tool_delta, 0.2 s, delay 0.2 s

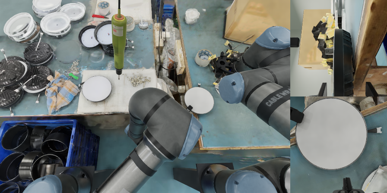R 362 601 307, 0 100 -1, 32 1 95, 0. L 236 717 253, 69 1 72, 0 100 0, 55. Camera 718, 1 91 41, 100 -1 0

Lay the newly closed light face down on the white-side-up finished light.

R416529421500500500501 L500499506501500500447
